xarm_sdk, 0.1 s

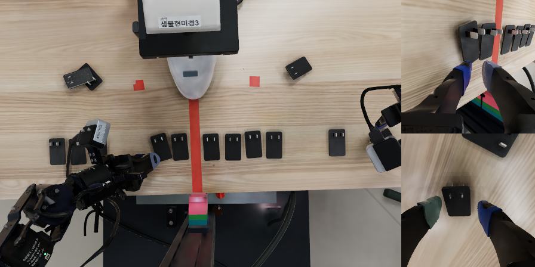R 174 -333 29, -9 20 -98, 90 43 0, 40. L 149 81 28, 31 -67 -67, 1 -71 71, 12. Camera 154 -29 714, 6 3 -100, -2 -100 -3
right.set_servo_cartesian([173.8, -332.6, 29.4, -180.0, -12.5, 115.6])
right.set_gripper_position(337)
left.set_servo_cartesian([148.8, 81.5, 27.9, 133.5, -12.3, 13.5])
left.set_gripper_position(104)

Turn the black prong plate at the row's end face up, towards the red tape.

right.set_servo_cartesian([173.1, -336.3, 40.7, -181.7, -5.3, 99.4])
right.set_gripper_position(338)
left.set_servo_cartesian([156.4, 100.4, 43.7, 138.1, -15.6, 7.5])
left.set_gripper_position(108)
